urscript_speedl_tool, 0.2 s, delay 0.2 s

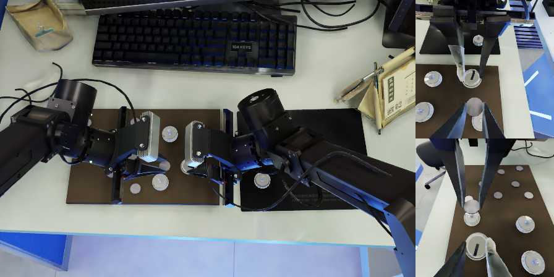R -47 784 278, -83 56 1, 2 0 100, 23. L -110 767 272, 79 61 -3, 0 -5 -100, 18. Camera 861, -3 92 39, 100 3 0

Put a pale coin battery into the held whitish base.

speedl(in_tool([0.000, 0.000, 0.000, 0.00, 0.00, 0.00]), a=5) # right
rq_move(218) # right
speedl(in_tool([0.004, -0.003, -0.001, -0.01, 0.01, -0.01]), a=5) # left
rq_move(223) # left
